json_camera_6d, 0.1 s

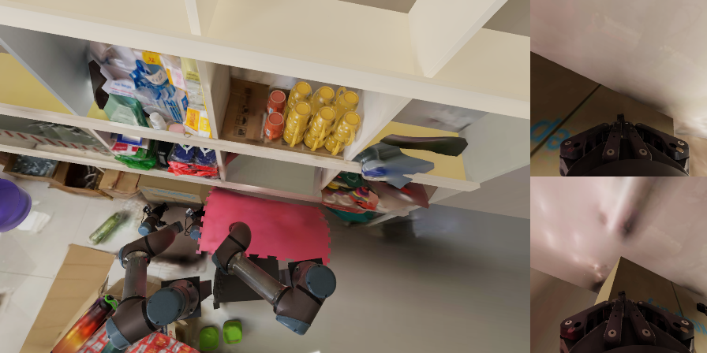R -442 227 1772, -11 -37 92, -95 30 0, 0. L -734 205 1837, 4 -42 91, -96 23 15, 0. Camera 1923, 7 -35 -93
{"right": {"position": [-0.442, 0.227, 1.772], "rotation": [0.277, 0.879, 0.389, -0.954, 0.299, 0.004], "gripper": 0.000}, "left": {"position": [-0.734, 0.205, 1.837], "rotation": [0.274, 0.876, 0.397, -0.961, 0.232, 0.151], "gripper": 0.000}}

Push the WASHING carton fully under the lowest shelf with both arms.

{"right": {"position": [-0.442, 0.214, 1.768], "rotation": [0.275, 0.878, 0.391, -0.955, 0.298, 0.003], "gripper": 0.000}, "left": {"position": [-0.735, 0.189, 1.831], "rotation": [0.272, 0.875, 0.401, -0.962, 0.230, 0.150], "gripper": 0.000}}
